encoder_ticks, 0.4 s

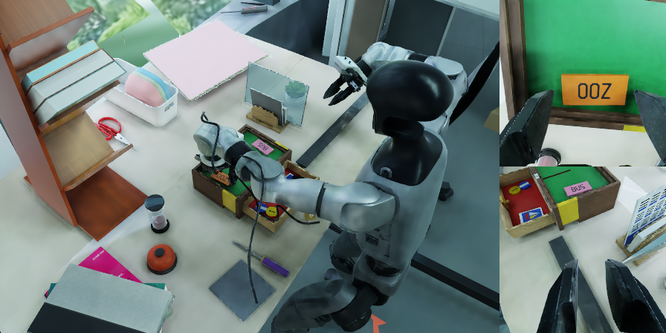R joints -11 -89 11 8 59 7 65, 272 -233 148, 40 71 -58, 87 -50 -1, 24. L joints -90 30 -76 57 -13 21 -79, 378 100 78, 0 -18 -98, -100 -4 1, 70. Camera -129 679 1012, 38 -52 -76, -81 -59 0
1920,1037,2169,2137,2724,2130,2789,24,1028,2389,1187,2694,1904,2288,1146,70

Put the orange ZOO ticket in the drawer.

1920,1037,2169,2137,2724,2130,2789,24,1031,2392,1187,2682,1903,2297,1150,28
